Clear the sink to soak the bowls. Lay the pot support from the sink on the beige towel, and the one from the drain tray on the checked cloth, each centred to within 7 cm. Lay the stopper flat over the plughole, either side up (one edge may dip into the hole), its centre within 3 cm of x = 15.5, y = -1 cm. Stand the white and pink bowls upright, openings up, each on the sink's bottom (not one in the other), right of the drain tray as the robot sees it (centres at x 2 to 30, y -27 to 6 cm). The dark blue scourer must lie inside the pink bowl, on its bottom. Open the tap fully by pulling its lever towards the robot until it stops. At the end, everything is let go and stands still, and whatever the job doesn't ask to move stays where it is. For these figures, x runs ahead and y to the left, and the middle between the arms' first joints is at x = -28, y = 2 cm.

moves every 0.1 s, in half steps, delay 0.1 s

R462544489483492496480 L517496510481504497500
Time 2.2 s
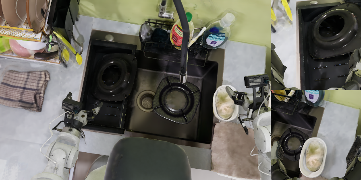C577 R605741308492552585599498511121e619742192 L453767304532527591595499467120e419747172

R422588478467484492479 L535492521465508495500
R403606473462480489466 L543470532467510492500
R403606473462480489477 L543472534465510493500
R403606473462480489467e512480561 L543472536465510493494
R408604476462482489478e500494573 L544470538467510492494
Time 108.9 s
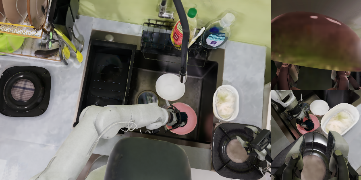C577 R606757266440545566574500568040e620696156 L559833288559580511474506596053e475722273

L500502498498502500522
L500502498500502500522
L500500502500500500517
hold
hold
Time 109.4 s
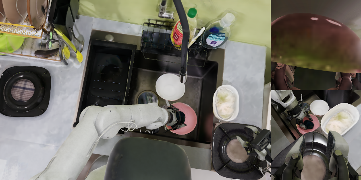C577 R606757266440545566574500568040e620696156 L559833288559580510475506597074e475721273

hold
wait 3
L484464498
L465430495
L454402506495490497500
L456390516491478493500
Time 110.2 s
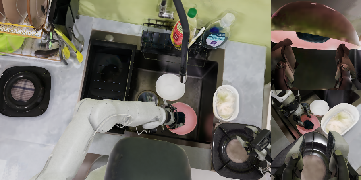C577 R606757266440545566574500568040e620696156 L555825288559580511472507596074e472714278

L460386532484460488500e407432541
L500500500500500500500
L500500500
L496498513
hold
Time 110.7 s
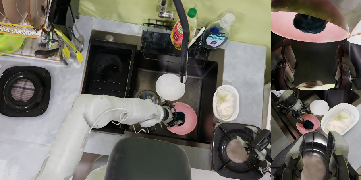C577 R606757266440545566574500568040e620696156 L553822290559580513470508595074e469709280

hold
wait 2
L501492520
L503486536
L499466549498494498500
L493448553495486497500
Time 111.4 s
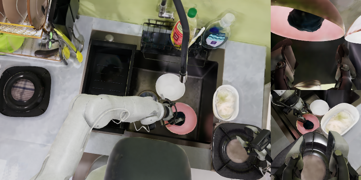C577 R606757266440545566574500568040e620696156 L554820294559580512469508595074e468709281

L485428549493476495500e447462526
L479414539489468493500e435454527
L475402538484460488500
L473398540484456486500
L468396543483450482500
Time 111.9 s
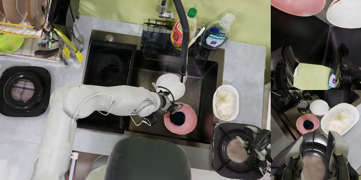C577 R606757266440545566574500568040e620696156 L549801305559578521445520581074e454699286

L466396543483446480500
L464398545483446476500
L468398547484446472500
L469402551483448466493e412516492
L473406550485452462493e417528487
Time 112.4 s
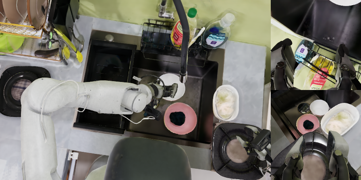C577 R606757266440545566574500568040e620696156 L540776317559570539420545541073e434694287

L473414554486454458489
L477416554490456455492
L475418554490456455488
L477420552487456453492
L478418558489458453489
